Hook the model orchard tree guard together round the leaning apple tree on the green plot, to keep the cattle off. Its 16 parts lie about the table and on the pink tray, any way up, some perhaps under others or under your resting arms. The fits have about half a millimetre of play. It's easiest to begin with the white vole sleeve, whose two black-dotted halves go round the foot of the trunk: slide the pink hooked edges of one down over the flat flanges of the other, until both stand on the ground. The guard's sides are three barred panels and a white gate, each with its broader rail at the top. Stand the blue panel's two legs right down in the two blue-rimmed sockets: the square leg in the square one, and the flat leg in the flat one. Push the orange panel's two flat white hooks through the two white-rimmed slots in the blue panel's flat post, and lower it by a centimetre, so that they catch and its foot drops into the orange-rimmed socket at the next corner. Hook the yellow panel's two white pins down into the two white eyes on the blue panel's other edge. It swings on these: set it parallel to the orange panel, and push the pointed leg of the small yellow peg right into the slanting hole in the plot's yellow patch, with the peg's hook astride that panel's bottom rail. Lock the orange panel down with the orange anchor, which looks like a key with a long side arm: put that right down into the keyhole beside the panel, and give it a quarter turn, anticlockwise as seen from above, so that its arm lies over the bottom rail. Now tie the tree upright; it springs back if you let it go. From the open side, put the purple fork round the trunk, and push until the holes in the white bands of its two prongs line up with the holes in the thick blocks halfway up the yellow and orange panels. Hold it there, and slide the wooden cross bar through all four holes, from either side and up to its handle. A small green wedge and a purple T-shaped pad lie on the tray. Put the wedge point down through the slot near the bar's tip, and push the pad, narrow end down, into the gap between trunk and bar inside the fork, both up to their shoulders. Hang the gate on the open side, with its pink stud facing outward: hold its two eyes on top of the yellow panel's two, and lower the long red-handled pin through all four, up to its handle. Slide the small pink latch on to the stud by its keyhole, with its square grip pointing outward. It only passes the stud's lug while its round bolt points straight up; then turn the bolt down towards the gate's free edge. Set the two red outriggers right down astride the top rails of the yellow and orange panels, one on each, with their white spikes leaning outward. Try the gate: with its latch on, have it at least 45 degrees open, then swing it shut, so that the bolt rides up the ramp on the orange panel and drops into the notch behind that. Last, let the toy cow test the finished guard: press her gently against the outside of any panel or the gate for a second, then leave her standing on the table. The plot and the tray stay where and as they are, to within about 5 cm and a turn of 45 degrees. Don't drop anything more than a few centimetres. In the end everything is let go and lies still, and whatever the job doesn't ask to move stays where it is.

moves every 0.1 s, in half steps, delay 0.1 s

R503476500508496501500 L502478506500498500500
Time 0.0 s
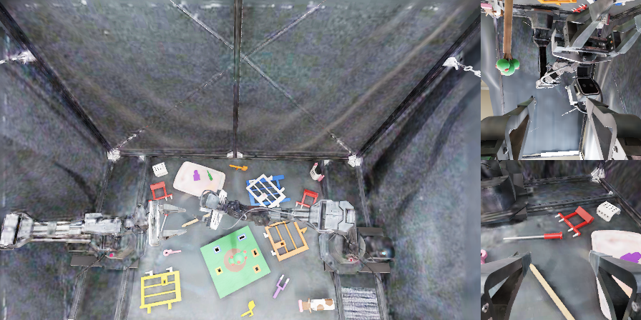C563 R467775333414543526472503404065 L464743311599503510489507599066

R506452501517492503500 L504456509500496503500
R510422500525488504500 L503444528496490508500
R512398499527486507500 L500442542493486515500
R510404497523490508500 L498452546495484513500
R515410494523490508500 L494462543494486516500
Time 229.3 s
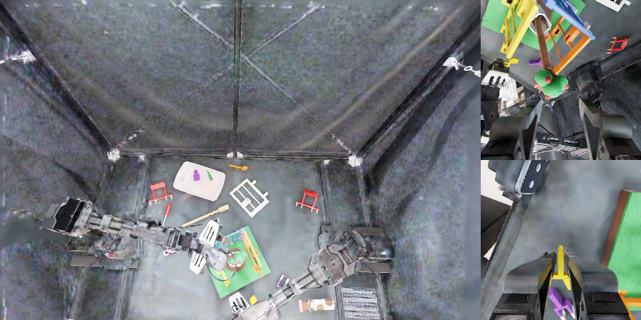C563 R518794241501600509554507416007 L501732284565576499541466584047

R520408525519458506494 L484498499541520495500
R523412525521460505494 L484498502541518495476
R524414530520460503494 L485496503541518495476
R523416533520460503494 L487496502541518495487
R524416534521462502494 L488498501539518496500
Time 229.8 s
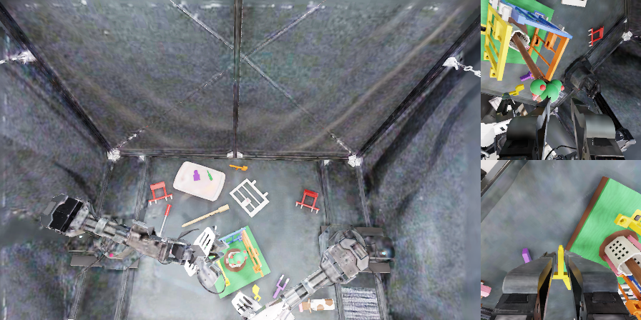C563 R522780247497597523576517437007 L499731285568572512550443565024

R530420538524462500494 L488498501542516497500
R531422539526462499494 L490498503542516497500
R529426541527462496494 L490498500542516497500
R529426543527464496494 L491498501542516497500
R525432546527464496494 L491498501543514499500
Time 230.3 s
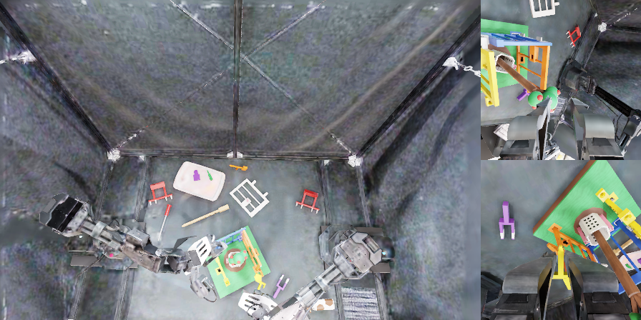C563 R527763257491591540592523469007 L497731286573564526555424534024

R521434546527466496494 L492498499542514500500
R518436546528466495494 L492500499543514499500
R514440547530466493494 L493500497543514499500
R510444545530466491494 L495498496543514499500
R507448544530466491494 L495498496543514499500
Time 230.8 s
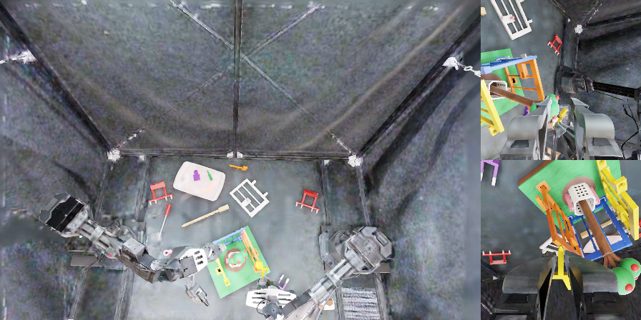C563 R529750268483582554598520500007 L497729286577553537556417502024

R504450544530468491494 L497498495543514499500
R499452543530468491494 L497498495543514499500
R496456542531468488494 L495494496543512499500
R493460542532470487494 L497494495545512497500
R490462541532472487494 L497492495544512496500
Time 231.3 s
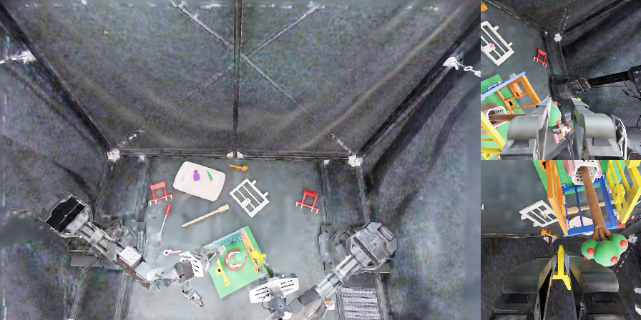C563 R527742276476572565596508526007 L496727286581540543554420473024

R487464541532472487494 L498492497545512497500
R484464543533472484494 L498492497545510497500
R481468543533474484494 L498492497545510497500
R479470542533476484494 L497492495545510497500
R478472538534476483494 L498494497546510499500
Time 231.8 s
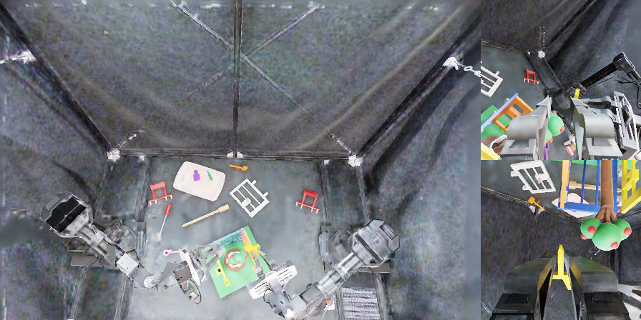C563 R523735283469560574587487547007 L496724286585523547549433444024

R477472536534476483494 L498494497546508499500
R477474534533476481494 L498492497545506497500
R485480523523484488494 L497498495530504498500
R486484522522488489494 L497500495529504499500
R486484522522488489494 L498502497530504501500
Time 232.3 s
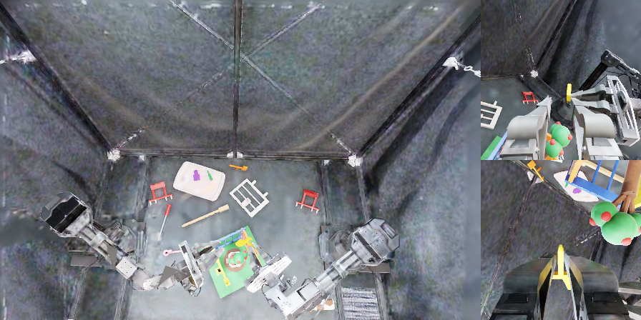C563 R518731289463548579575465556007 L496722287588508547545451425024

R485486520522488489494 L499502496530504501500
R490488517516492491494 L499502496522504499500
R493490515516492491494 L498506497513502501500
R490490514517490490494 L499508498506500501500
R490490517519490489494 L499506498
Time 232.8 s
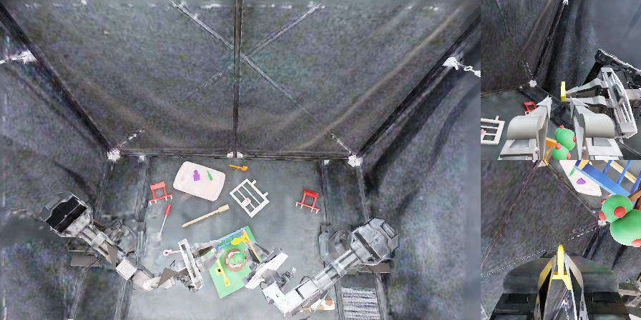C563 R515729291459542581566452558007 L496721286589502546543462418024

R490488517519492489494 L499504498
R493488515516494491494 L499506498
R497494510509496496494 L499508498
R500496507506498498494 L499506498
R502496506 L499506498
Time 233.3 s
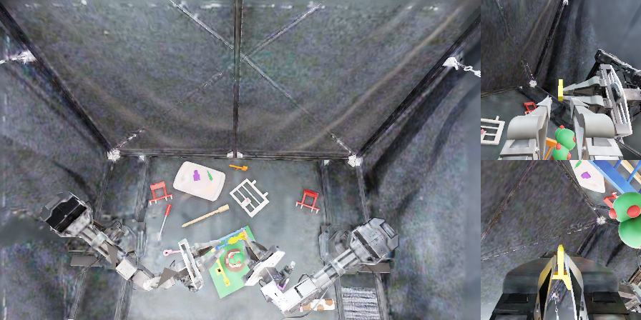C563 R514727293458538582561445557007 L496721286589502546543462418024

R502496506 L499506498
R502496506 L499506498
R502496506 L499506498
R502496506 L499506498
R502496506 L499506498
R502496506 L499506498
R502496506 L499506498
R502496506 L499508498
R502496503 L499506498
L499506498
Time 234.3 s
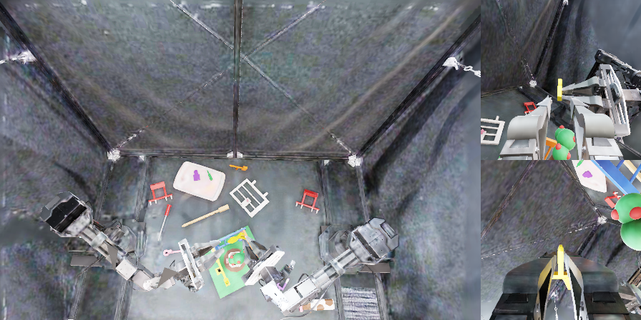C563 R514727293458537583561444556007 L496721286589502546543462418024

L498506497
L499506498
L499506498
L499506498
L499506498
L499506498
L500506497
L500504497
L500504497
L499502498
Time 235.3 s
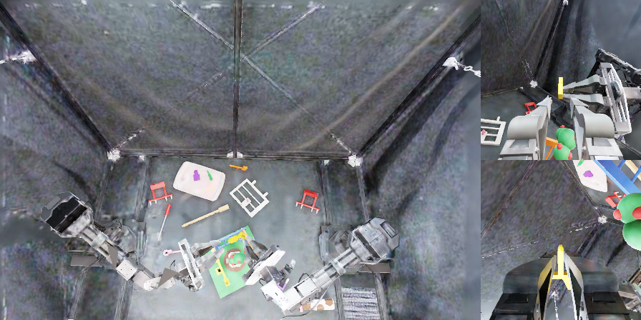C563 R514727294458537583561444556007 L496722286589501546543463418024

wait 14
L504498502
L511500505
L512500506
L513498511499500498500
L516494516
L514494512
L515494514
